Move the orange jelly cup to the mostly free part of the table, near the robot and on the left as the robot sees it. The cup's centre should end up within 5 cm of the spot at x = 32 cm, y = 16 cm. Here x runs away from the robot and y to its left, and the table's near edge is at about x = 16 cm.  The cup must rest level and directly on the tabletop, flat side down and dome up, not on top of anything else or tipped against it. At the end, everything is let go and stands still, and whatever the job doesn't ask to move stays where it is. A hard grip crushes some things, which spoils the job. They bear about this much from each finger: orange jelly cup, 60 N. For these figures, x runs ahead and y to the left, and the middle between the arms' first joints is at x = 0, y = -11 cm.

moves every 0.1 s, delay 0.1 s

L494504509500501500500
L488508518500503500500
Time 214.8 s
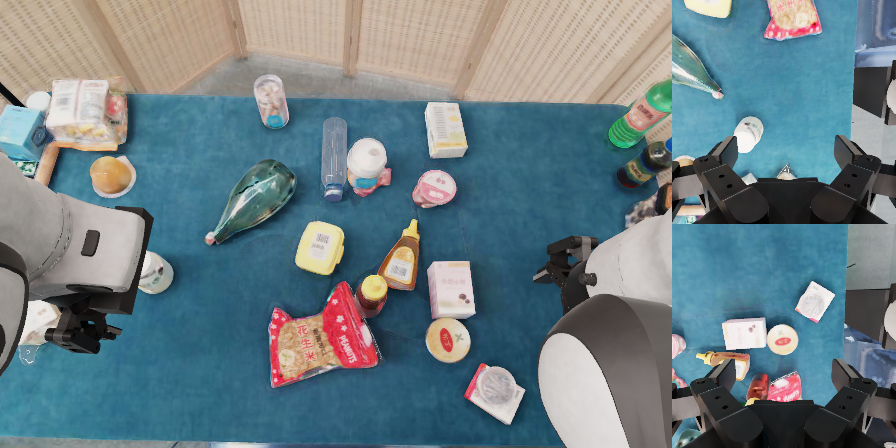C568 R566636275499600500494500400085e560552157 L441635282500600501494501400085e435552163

L476516536500507500500
L466524550498510501500
L456531564497514502500
L450537573496516502500
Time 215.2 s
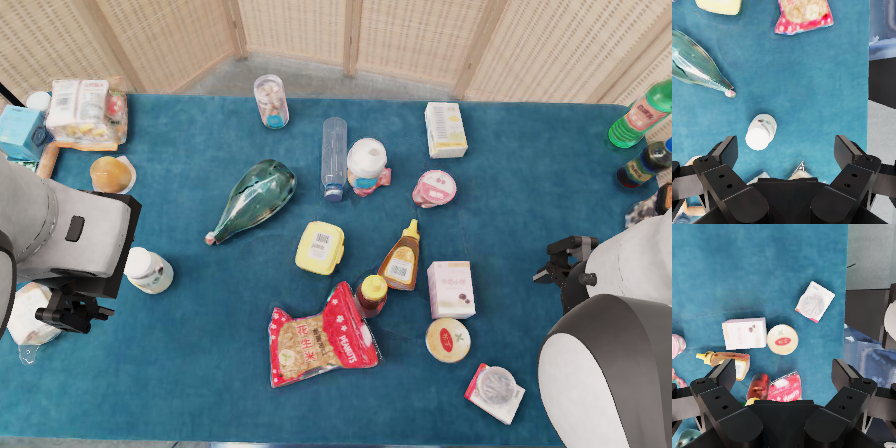C568 R566636275499600500494500400085e560552157 L436637290502600505487505401085e434549170

L448539578495519503500
L446540580495521503500
L447540580496522504500
L448538580496523504500
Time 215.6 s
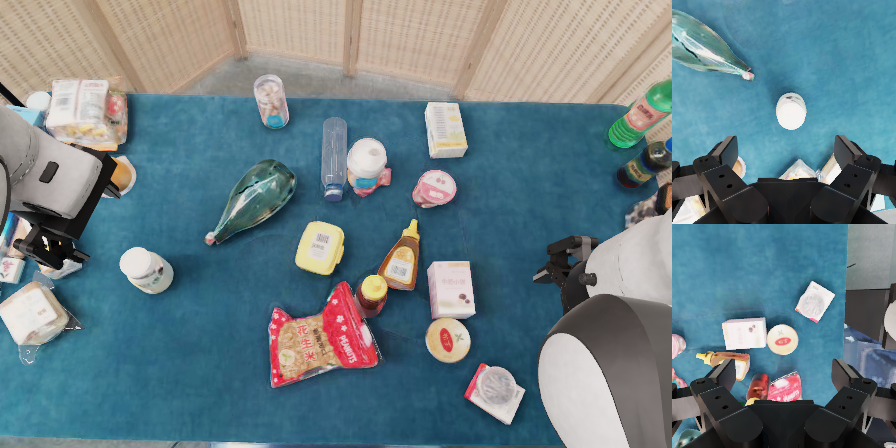C568 R566636275499600500494500400085e560552157 L422646310502600503469504405085e433545195

L451538579497523503500
L453537579497523501500
L455541578498521500500
L455544578498520499500
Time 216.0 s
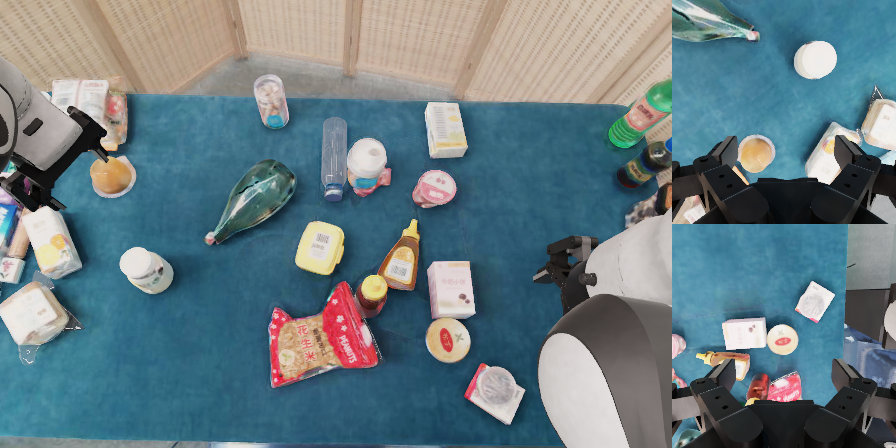C568 R566636275499600500494500400085e560552157 L407656331499600501447501415085e432548222

L457554573498518499500
L460561570499516499500
L470567557499512498500
L479569547499509498500
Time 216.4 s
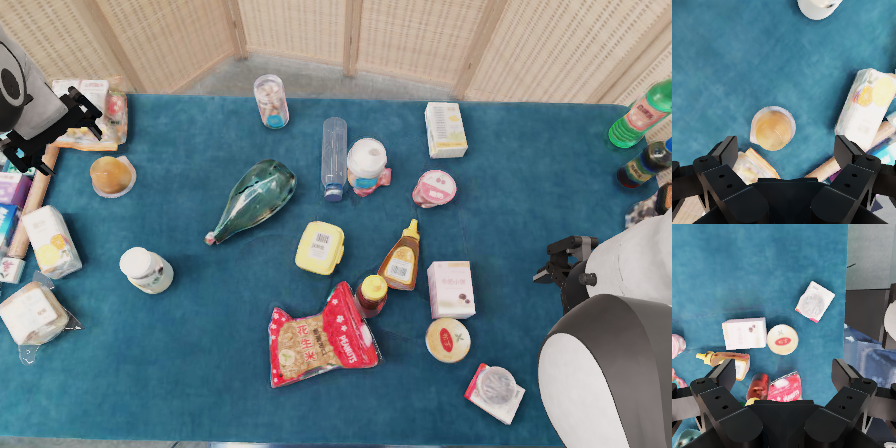C568 R566636275499600500494500400085e560552157 L394669350498600500432499427085e430559244

L488559533500505498500
L495547523500503497500
L499531516501501497500
L501520511501501497500
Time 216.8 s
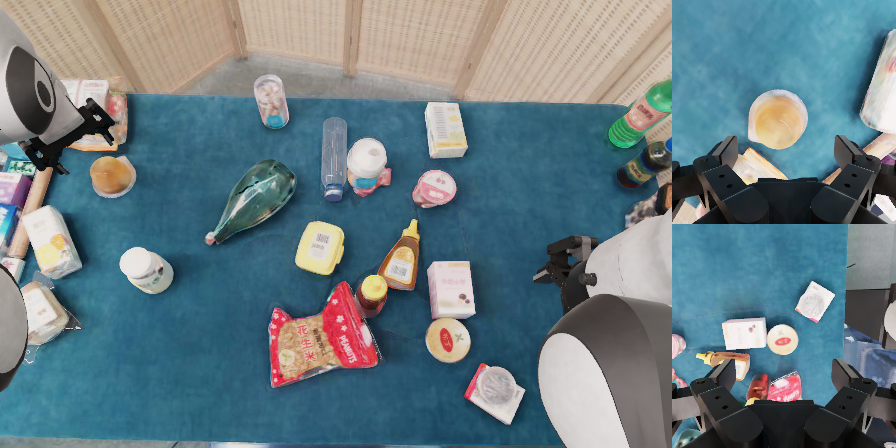C568 R566636275499600500494500400085e560552157 L389686358497600498428497430085e427570257

L501511509502500497500
L501507507502500497500
L501506506502500497500
L501506505501500497500
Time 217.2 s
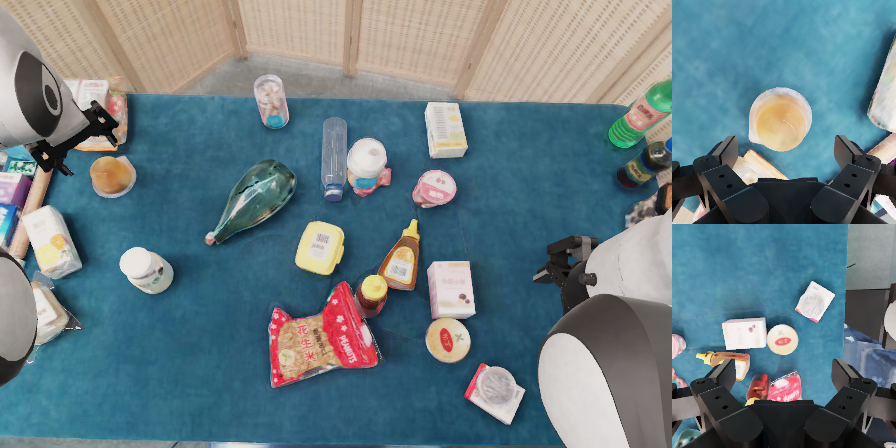C568 R566636275499600500494500400085e560552157 L389689359497600499428497430085e426572259

L502506505501501497500
L502506505501501497500
L501506505
L500505504
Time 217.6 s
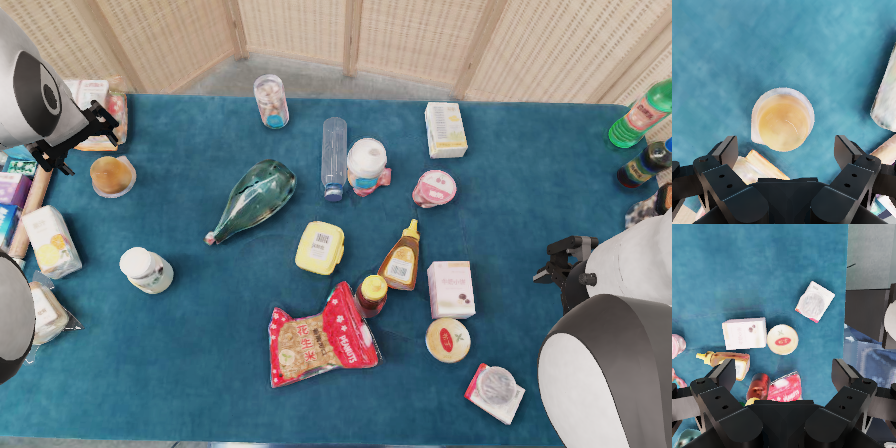C568 R566636275499600500494500400085e560552157 L390689359499600499428499431085e426573259

L500504503
L500502502
hold
hold
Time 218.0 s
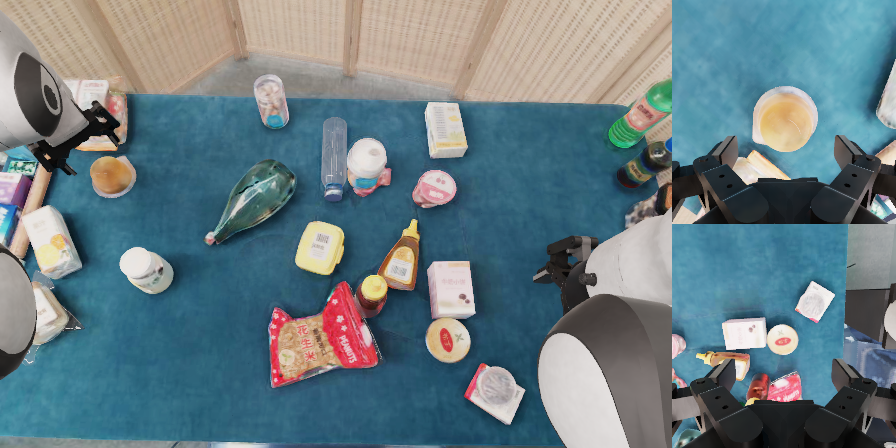C568 R566636275499600500494500400085e560552157 L390691360500600500428500431085e425574260

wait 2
L500499498
L500499498
L500499498
L500499498
L500499498
L500499498
L500499498
L500499498
L501499498
L501499498
L500499498
L500506498
L500513497
L500523497
L500531498
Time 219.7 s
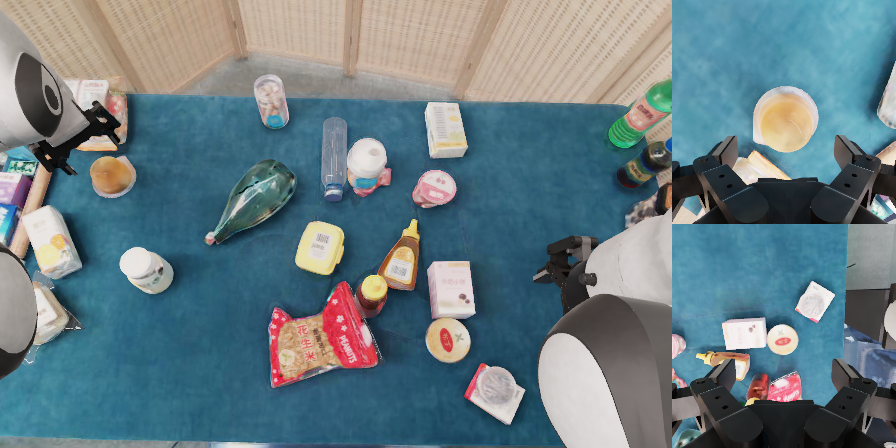C568 R566636275499600500494500400085e560552157 L390691360500600500428499431085e425574261

L500537500
L501539502
L501535503
L501530504
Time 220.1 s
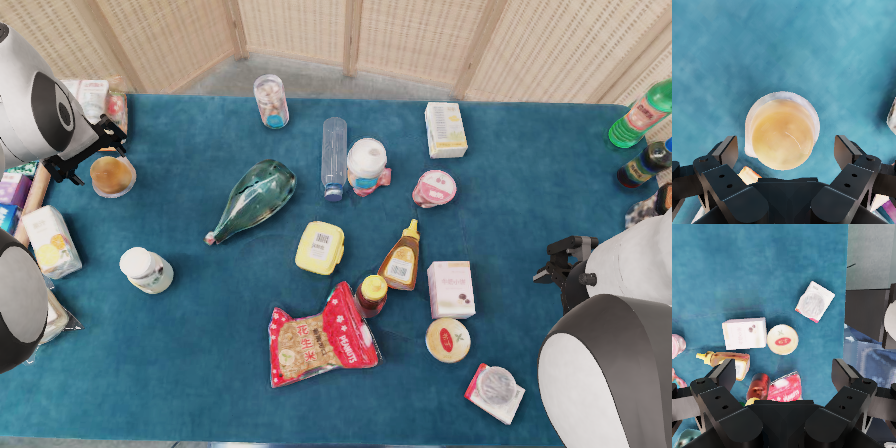C568 R566636275499600500494500400085e560552157 L389700359499600499428499431085e425577263

L500523504
L500518505
L500514506
L500512506
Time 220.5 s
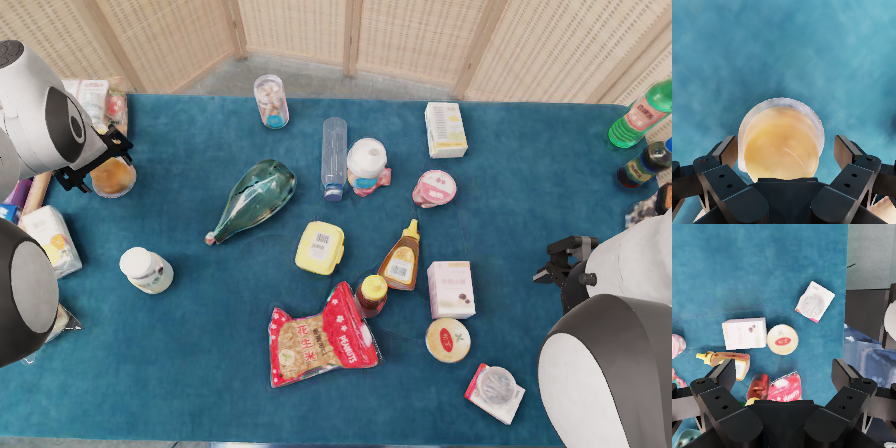C568 R566636275499600500494500400085e560552157 L390706358499600499428498431085e424580265

L500509506
L500507507
L500505507501500499492
L500504507501500499492
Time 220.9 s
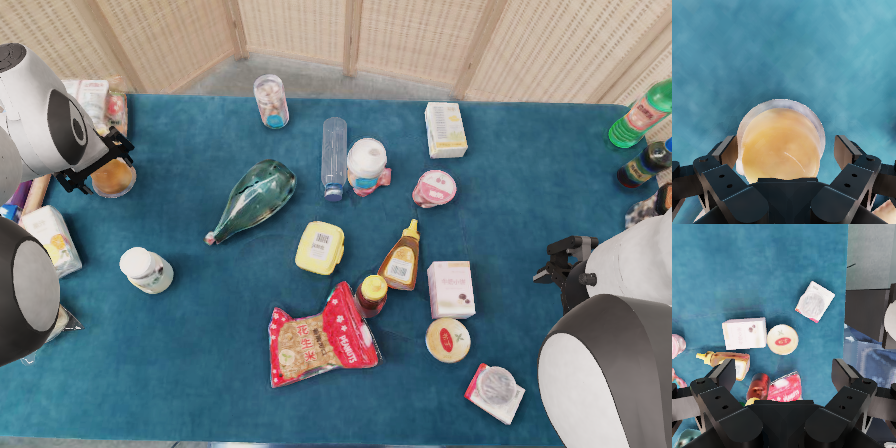C568 R566636275499600500494500400085e560552157 L390707358499600499428499431085e424580265

L500503507501500499482
L500501506501500499489
L500499506501500499471
L500499505500500499474
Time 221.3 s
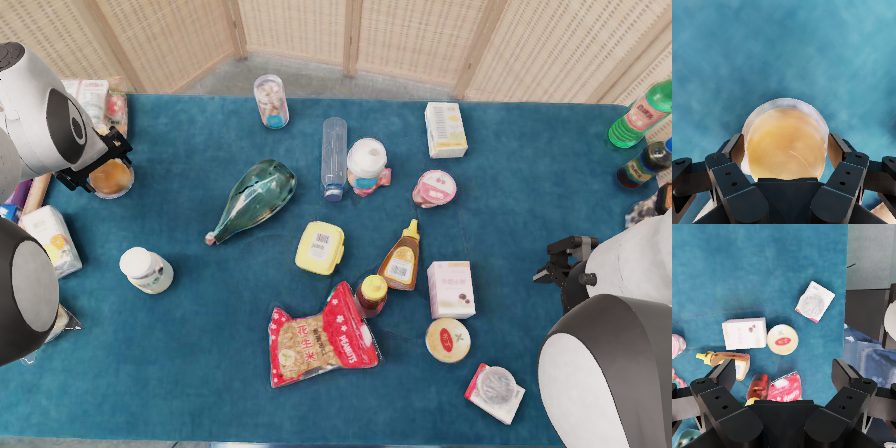C568 R566636275499600500494500400085e560552157 L389707359499600499428499431073e424580265

L501496505500500499460
L501494505500500499460
L501487505500500499460
L501481505
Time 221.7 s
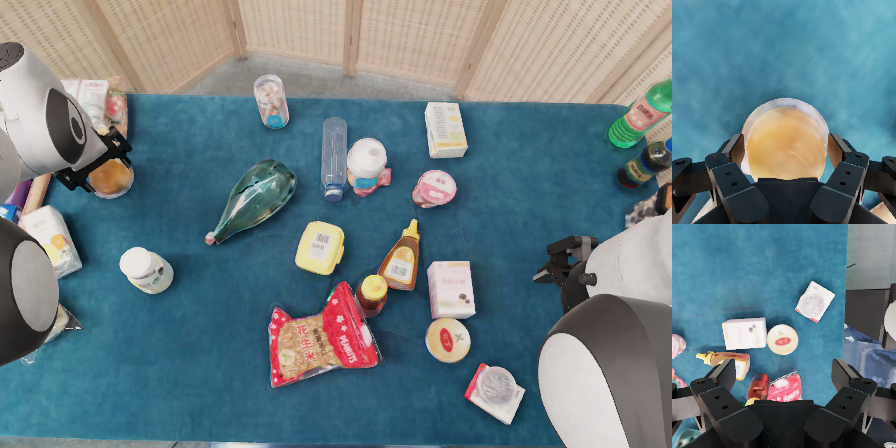C568 R566636275499600500494500400085e560552157 L389706359499600500428499431073e424580265

L501474504
L501470502
L501472501
L501475500
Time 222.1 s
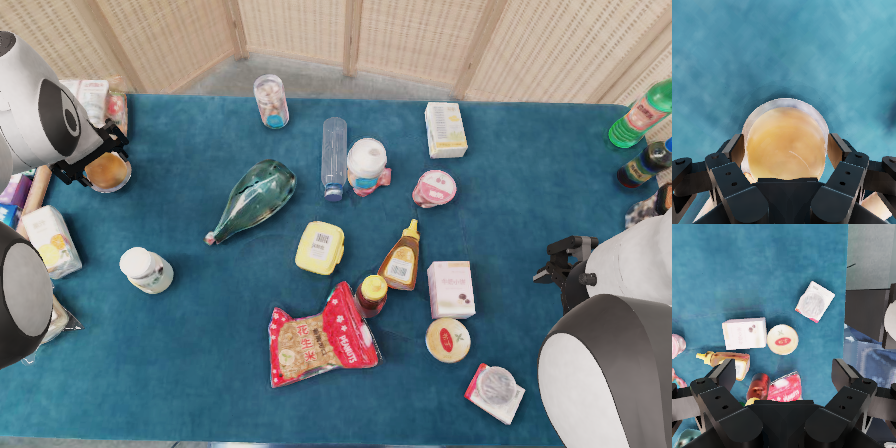C568 R566636275499600500494500400085e560552157 L390701360500600500428500431073e424578264

L500483499
L500490498
L499495498
L499496498
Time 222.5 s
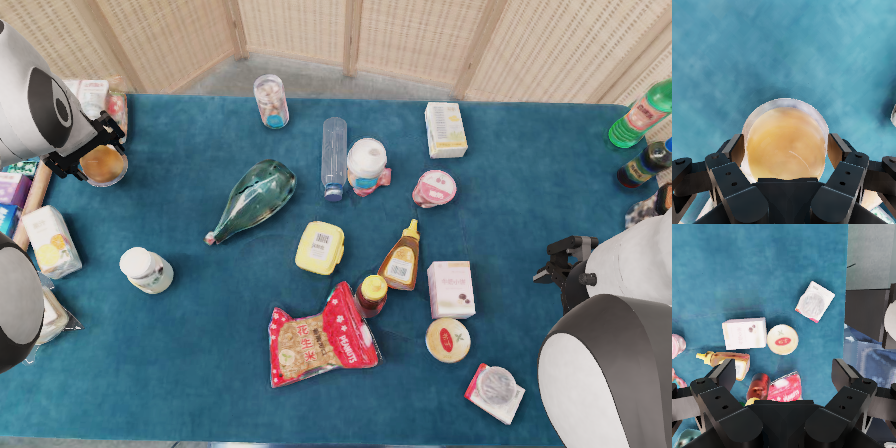C568 R566636275499600500494500400085e560552157 L390697361500600501428501431073e424576262

L499497498
L499496498
L499496499
L499496500
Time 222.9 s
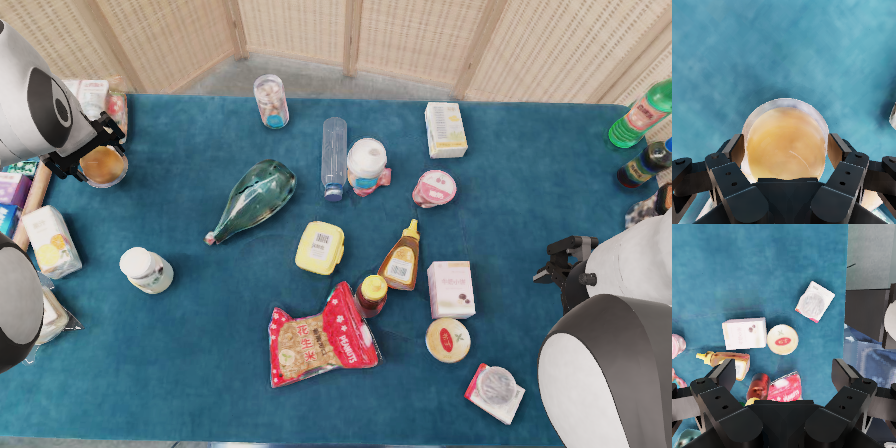C568 R566636275499600500494500400085e560552157 L390697360501600500428500431073e424576262

L499496500
L499498501
hold
hold
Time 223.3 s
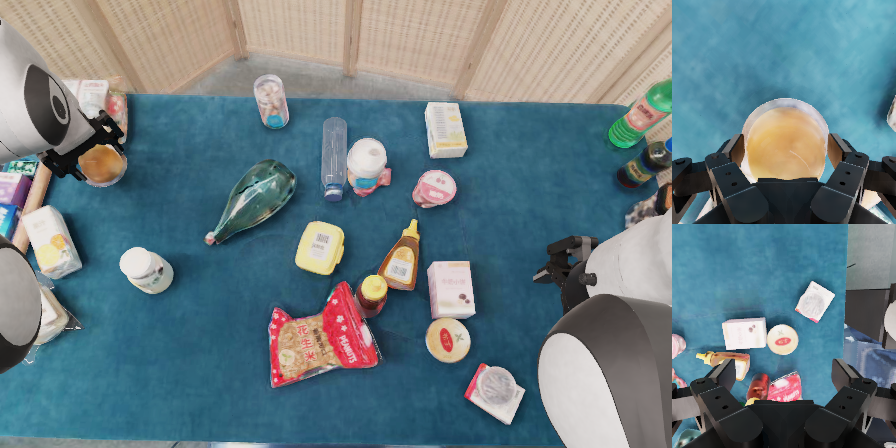C568 R566636275499600500494500400085e560552157 L390696360501600500428500431073e424576262

hold
hold
hold
hold
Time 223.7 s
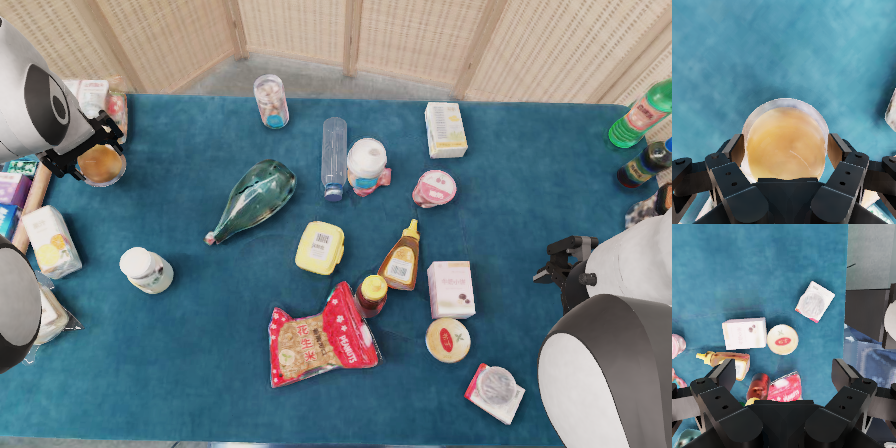C568 R566636275499600500494500400085e560552157 L390696360500600499427500431073e424576262

L509500495
L517499490
L533497480
L545494469
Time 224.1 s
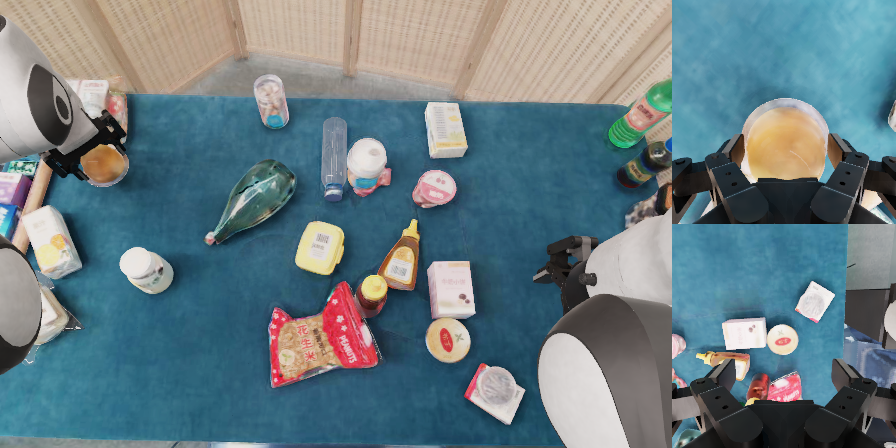C568 R566636275499600500494500400085e560552157 L392696360501600499428500431073e425575261

L559491459
L567488452
L571487447
L571486444
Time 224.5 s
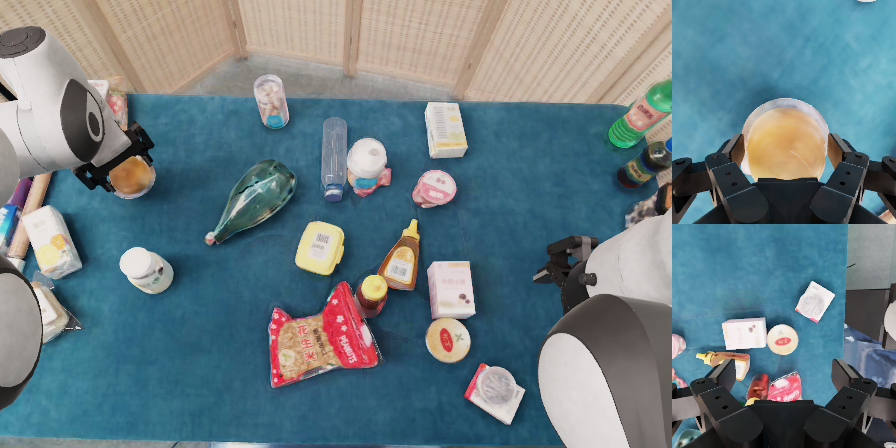C568 R566636275499600500494500400085e560552157 L408695352501600498428499431073e430568256

L569487443
L567488443
L563489440
L559491438503500501490
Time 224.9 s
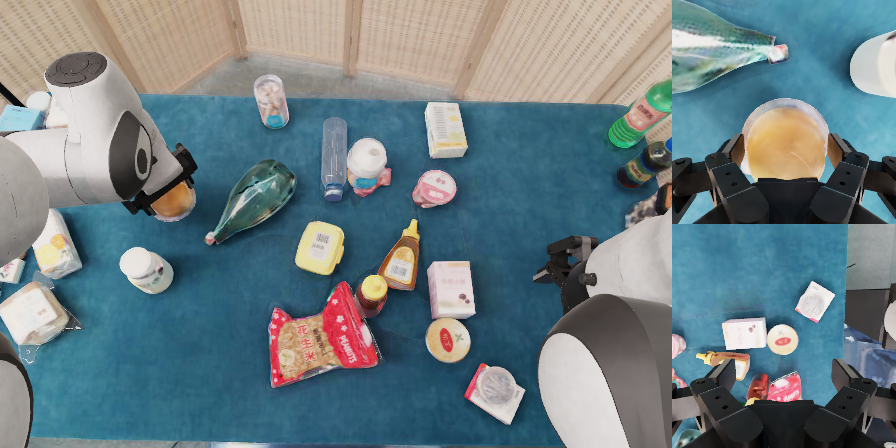C568 R566636275499600500494500400085e560552157 L430692338500600497428498431073e437559245

L550494431503499501490
L543496425503499500490
L528499417
L517501412
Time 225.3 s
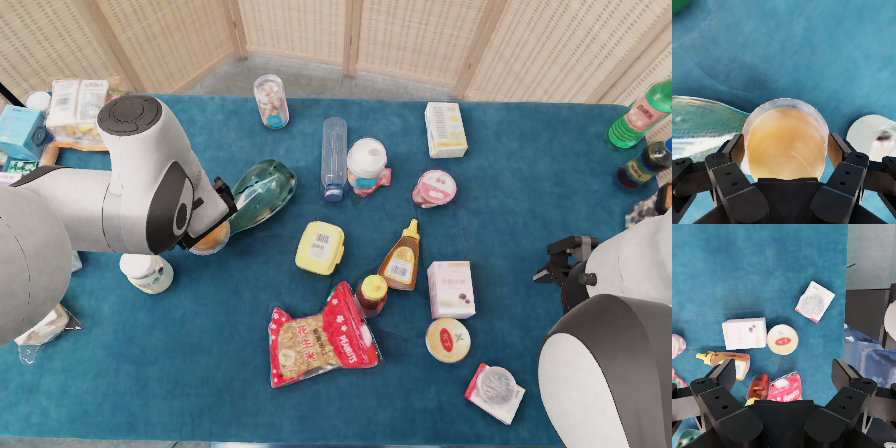C568 R566636275499600500494500400085e560552157 L447691321499600497428498431073e441552234

L499501410
L487500410503499499490
L471500418503499499490
L458501425504499499490
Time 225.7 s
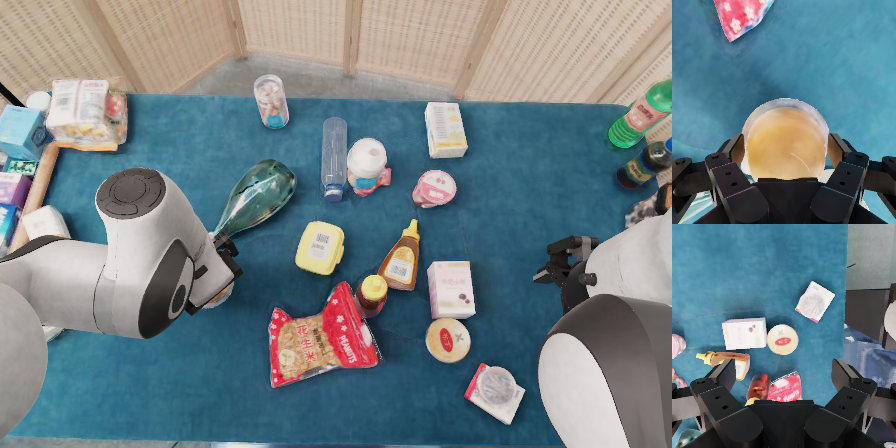C568 R566636275499600500494500400085e560552157 L449693297499600497427497431073e439547220

L457511442504499499490
L463521455504500498490
L477526470503501498490
L487528482
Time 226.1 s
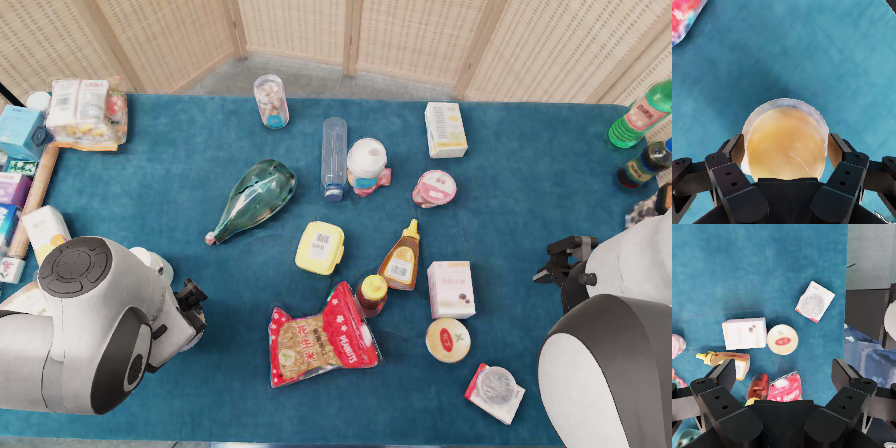C568 R566636275499600500494500400085e560552157 L437696281499600498428498430073e435545210

L494527491
L496527496
L496524497
L497520497
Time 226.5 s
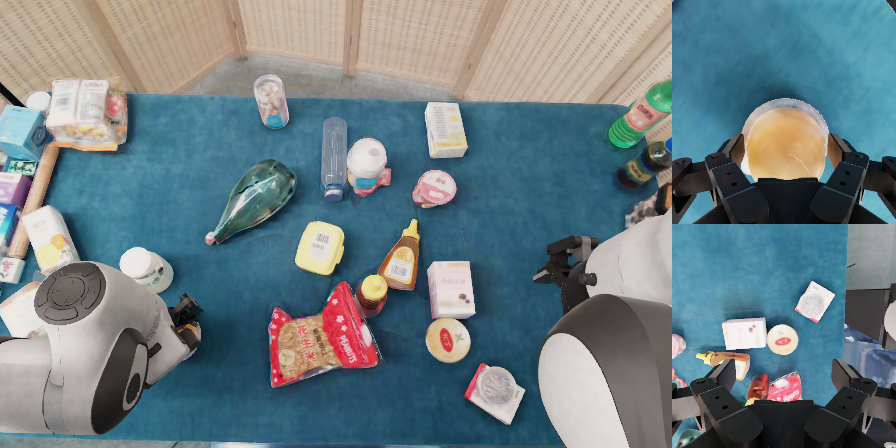C568 R566636275499600500494500400085e560552157 L435702278499600500427499431073e435546215

L498516499
L499513500
L500510501
L500508502
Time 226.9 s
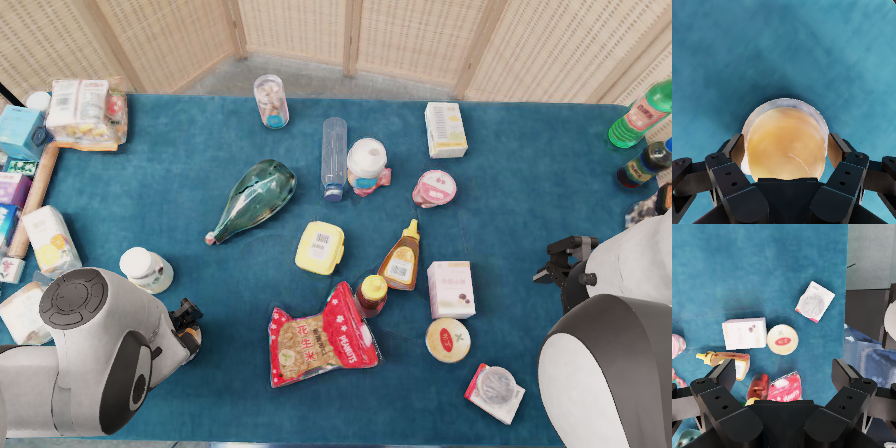C568 R566636275499600500494500400085e560552157 L434705277500600499427499431073e436547219

L500507502
L500507502
L499506501
L498505500
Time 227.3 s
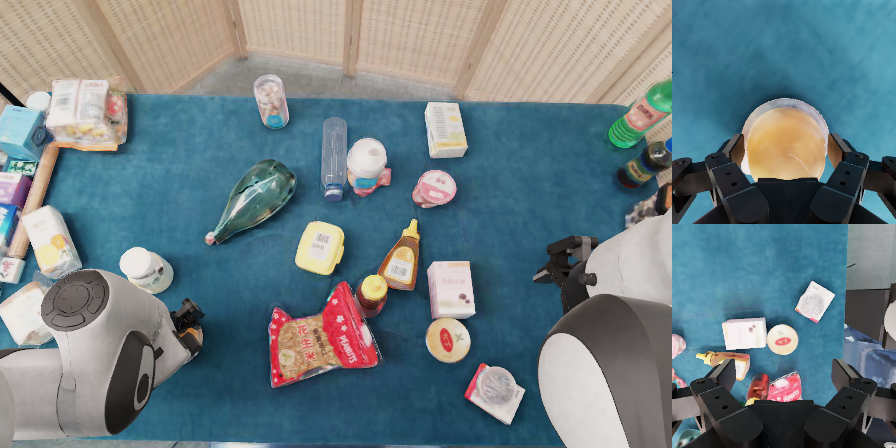C568 R566636275499600500494500400085e560552157 L435706277500600500427500432073e437547221

L498503501
L497501501
L498499501
L498499500
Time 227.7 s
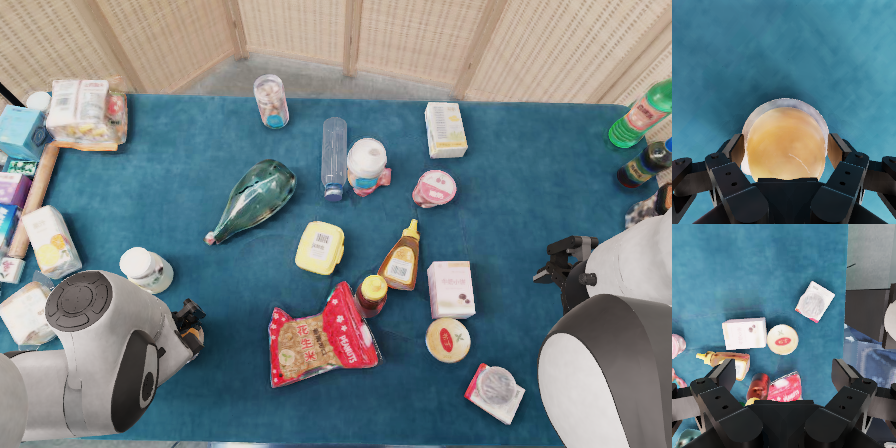C568 R566636275499600500494500400085e560552157 L435707277500600500427500431073e437548223

hold
hold
hold
hold
L501499499500500500514
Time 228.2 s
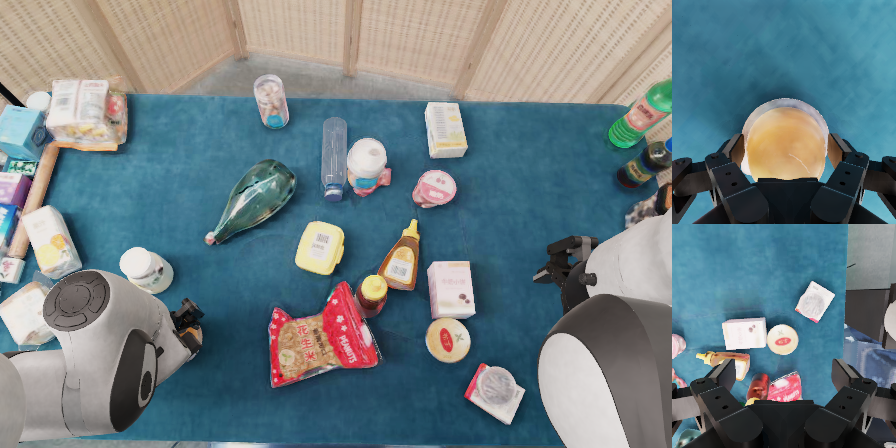C568 R566636275499600500494500400085e560552157 L434707277500600500428500431073e437548223

L500499499500500500510
L500498499500499500512
L500498499500499500507
L500491499
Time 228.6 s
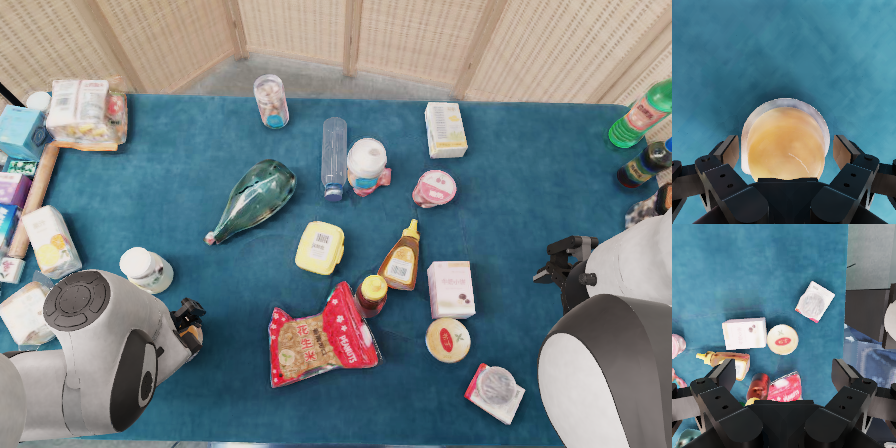C568 R566636275499600500494500400085e560552157 L434707277500600500428500431084e437548223

L501485499
L501474499
L502465499
L502451498
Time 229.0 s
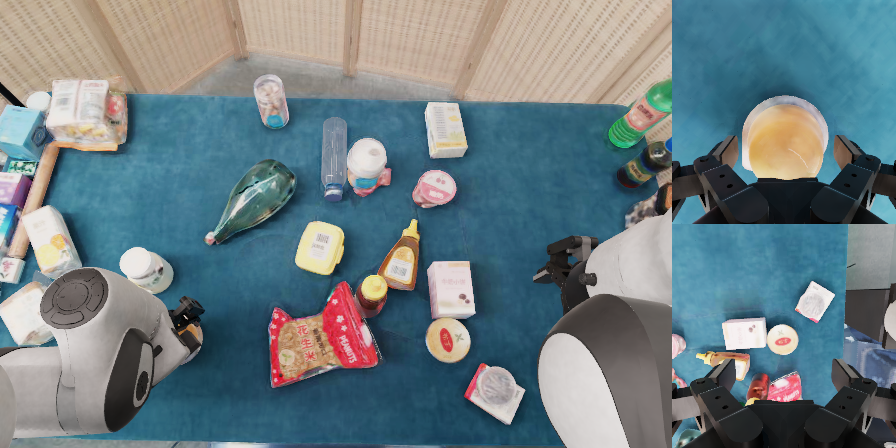C568 R566636275499600500494500400085e560552157 L434705278500600499428499431085e436547219

L500441497
L498438496
L495438495
L493450494
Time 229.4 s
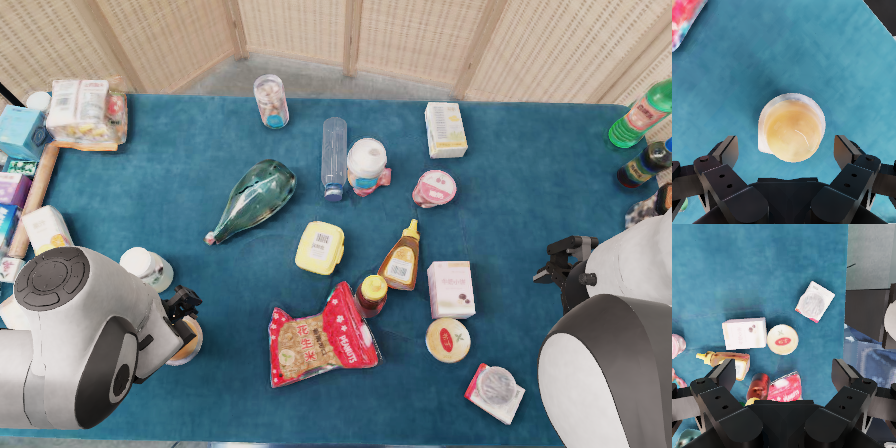C568 R566636275499600500494500400085e560552157 L436691279502600499428500431085e433544202

L492461493501499503500
L491477493501499503500
L491489493500499504500
L491496493499500504500
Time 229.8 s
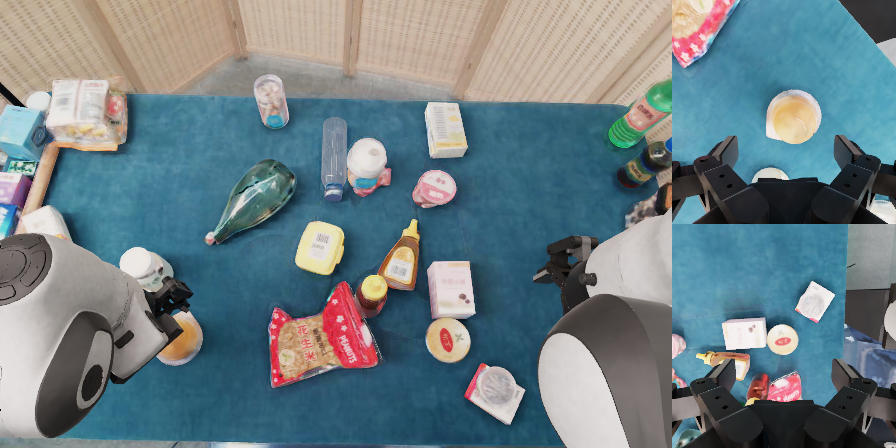C568 R566636275499600500494500400085e560552157 L437680279504600501428503431085e431545187

L491499492499500504500
L491499492499500504500
L491499492499500504500
L493499493499499504500
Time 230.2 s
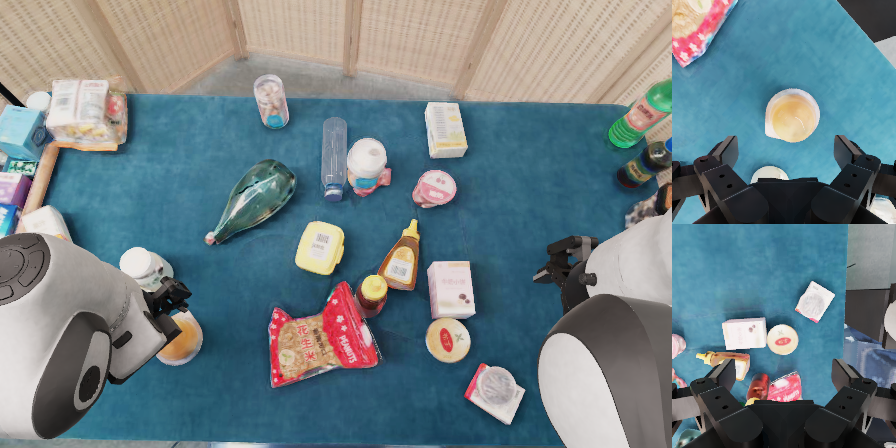C568 R566636275499600500494500400085e560552157 L436680279502600500427502431085e431545186

L496498495
L499498496
L500498497
L500499498
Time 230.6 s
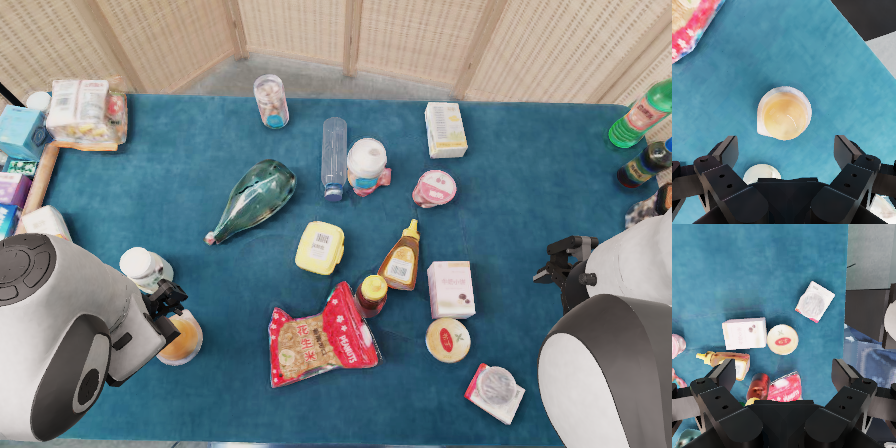C568 R566636275499600500494500400085e560552157 L434680277499600499428499431085e432545185

hold
hold
hold
hold
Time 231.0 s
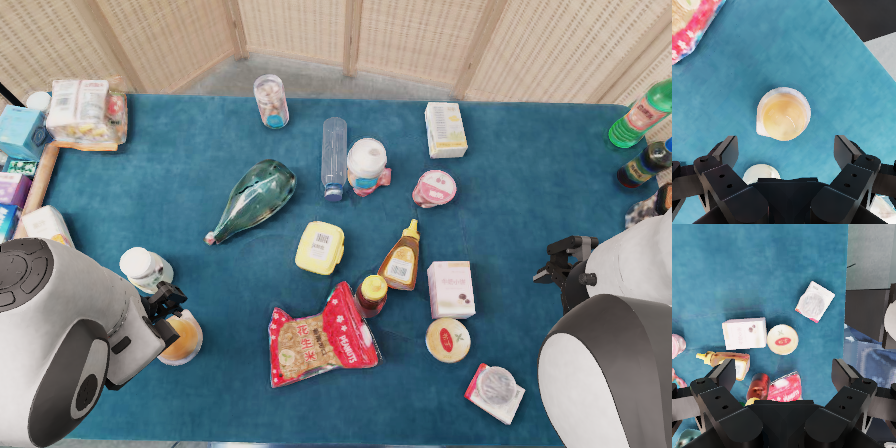C568 R566636275499600500494500400085e560552157 L434679277499600500428499431085e432545183

hold
hold
hold
hold
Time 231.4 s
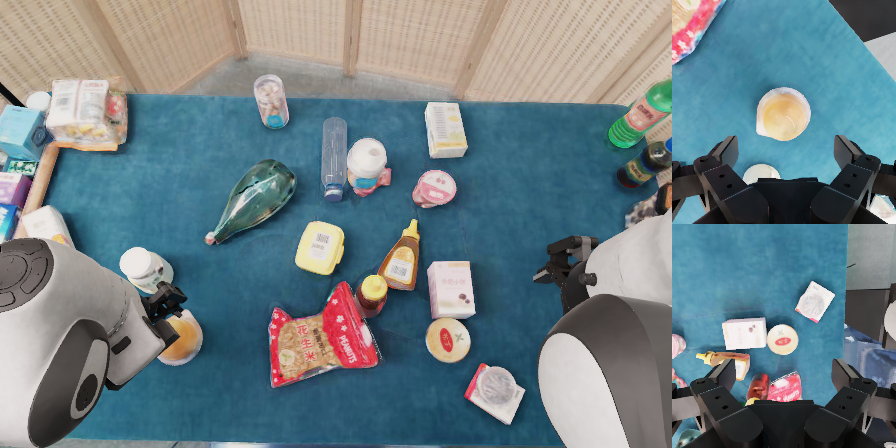C568 R566636275499600500494500400085e560552157 L434679277499600500428499431085e432545183

hold
hold
hold
hold
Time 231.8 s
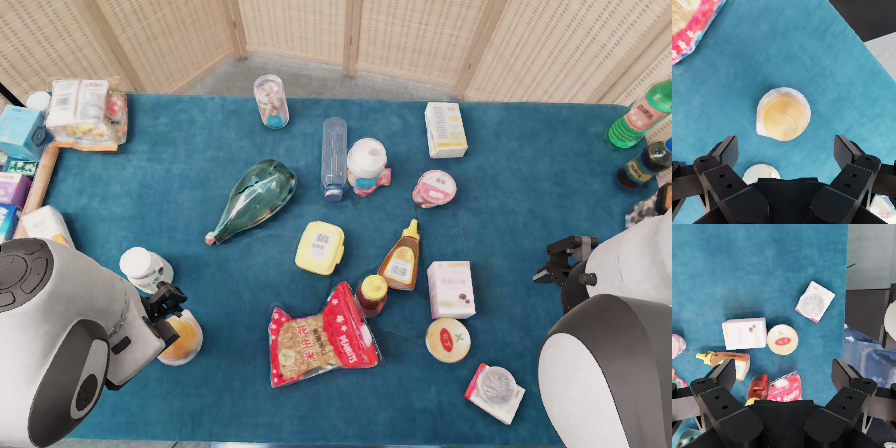C568 R566636275499600500494500400085e560552157 L434679277499600500428499431085e432545183

hold
hold
hold
hold
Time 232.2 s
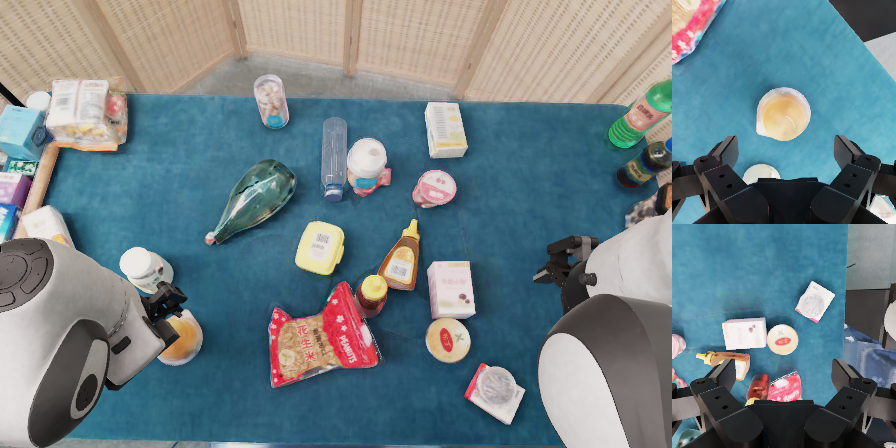C568 R566636275499600500494500400085e560552157 L434679277499600500428499431085e432545183

done
